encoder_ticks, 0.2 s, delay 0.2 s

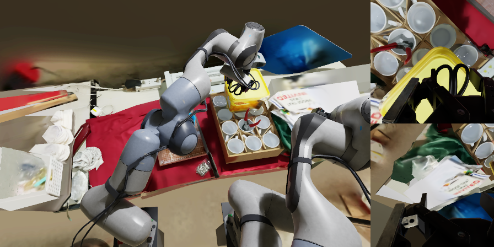R joints -28 -65 -15 -155 -17 122 5, 244 -508 419, 40 -32 -86, 62 79 -1, 88. L joints -32 55 -25 -39 20 88 -7, 561 -259 246, -5 4 -100, 65 76 0, 61. Camera -123 16 1096, 51 -2 -86, -6 -100 -1
1733,1308,1873,280,1854,3437,2106,88,1680,2672,1762,1605,2274,3046,1971,61

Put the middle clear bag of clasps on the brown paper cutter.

1733,1308,1873,280,1854,3437,2106,88,1635,2746,1774,1738,2284,3006,2002,22
